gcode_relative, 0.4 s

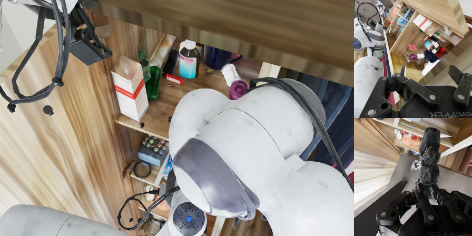R 202 59 -202, 22 9 -97, 17 -98 -5, 25. L 282 220 470, 45 -17 -88, 82 47 32, 88. Camera -105 6 835, 56 13 -82, 22 -98 0

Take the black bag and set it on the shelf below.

T1 G91 G1 X31.3 Y12.3 Z-31.5 A1.9 B-2.9 C-6.7 S0.2
T2 G91 G1 X-0.3 Y0.4 Z1.6 A0.1 B0.0 C0.1 S88.4
